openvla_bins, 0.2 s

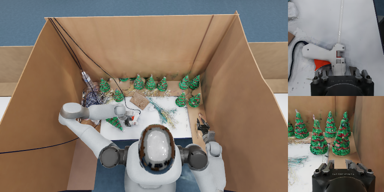R 464 190 1279, -1 -58 82, 100 -2 0, 31. L -119 245 1384, 23 47 85, -7 88 -47, 58. Camera 1354, -2 -46 -89

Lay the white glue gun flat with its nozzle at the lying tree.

128 128 128 128 128 128 79 125 121 116 128 128 127 146
